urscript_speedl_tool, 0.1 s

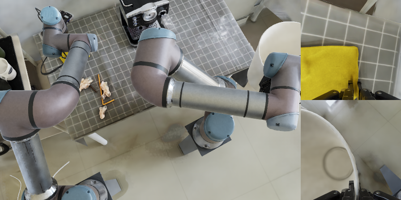R 507 954 324, 7 97 22, -32 23 -92, 5. L -437 1221 657, -12 98 18, -52 -22 82, 9. Camera 1983, 0 96 26, 100 0 0

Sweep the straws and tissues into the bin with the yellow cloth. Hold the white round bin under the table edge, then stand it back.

speedl(in_tool([-0.282, -0.052, 0.015, 0.01, 0.11, 0.44]), a=5) # right
rq_move(255) # right
speedl(in_tool([0.000, 0.000, 0.000, 0.00, 0.00, 0.00]), a=5) # left
rq_move(255) # left
